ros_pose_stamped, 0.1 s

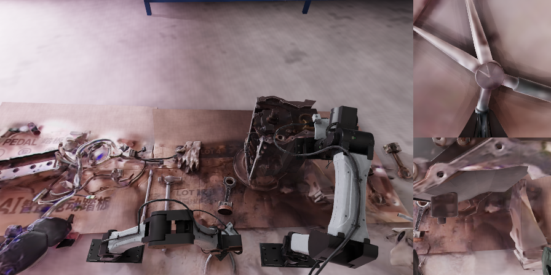R 280 -373 467, 45 1 -89, 1 -100 0, 98. L 48 -69 17, 11 -9 -99, -72 -70 -2, 7. Camera -131 -46 1134, 57 3 -82, 3 -100 -2
right_pose: {position: {x: 0.2800, y: -0.3729, z: 0.4667}, orientation: {x: -0.973, y: -0.005, z: -0.231, w: 0.002}}
right_gripper: {position: 0.0982}
left_pose: {position: {x: 0.0483, y: -0.0692, z: 0.0168}, orientation: {x: 0.918, y: -0.390, z: 0.069, w: 0.017}}
left_gripper: {position: 0.0067}

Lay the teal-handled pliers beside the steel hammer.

right_pose: {position: {x: 0.2799, y: -0.3728, z: 0.4668}, orientation: {x: -0.973, y: -0.005, z: -0.231, w: 0.002}}
left_pose: {position: {x: 0.0526, y: -0.0753, z: 0.0169}, orientation: {x: 0.917, y: -0.389, z: 0.077, w: 0.033}}
left_gripper: {position: 0.0000}
